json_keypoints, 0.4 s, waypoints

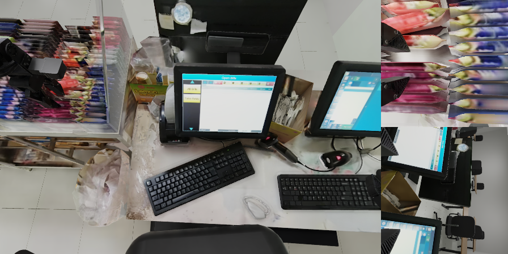R 268 -453 391, 90 35 -28, 36 -93 -1, 103. L 487 481 257, 1 0 -100, -100 4 -1, 40. Camera 163 11 895, 35 1 -94, 3 -100 0
{"right": {"points": [160.2, -494.6, 424.8, 245.7, -395.7, 391.7, 289.6, -510.6, 390.2]}, "left": {"points": [486.1, 481.6, 376.9, 456.8, 482.5, 256.7, 516.7, 480.2, 257.1]}}

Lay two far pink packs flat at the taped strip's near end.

{"left": {"points": [496.1, 481.2, 376.0, 466.6, 482.1, 255.8, 526.7, 479.8, 256.1]}}
